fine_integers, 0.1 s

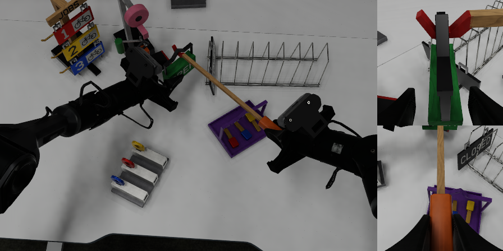R 328 -199 216, 48 55 -68, 75 -66 0, 20. L 488 22 138, 68 -61 -41, -66 -75 0, 47. Camera 4 -54 954, 40 3 -92, 7 -100 0
32757,-19938,21643,-23829,-10709,-10359,1990,48814,2179,13845,22004,-8411,14301,4714

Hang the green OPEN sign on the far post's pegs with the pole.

32749,-19947,21631,-23832,-10722,-10353,0,48819,2177,13853,22002,-8411,14304,5538
